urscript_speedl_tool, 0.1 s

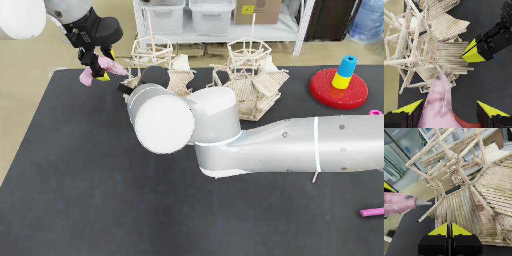R -155 576 646, -29 52 81, 84 54 -5, 3. L -237 513 681, 18 97 17, -8 19 -98, 65. Camera 690, -1 74 67, 100 2 0

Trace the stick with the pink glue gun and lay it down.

speedl(in_tool([0.000, 0.000, 0.000, 0.00, 0.00, 0.00]), a=5) # right
rq_move(255) # right
speedl(in_tool([0.015, 0.004, 0.027, 0.00, 0.00, 0.00]), a=5) # left
rq_move(183) # left
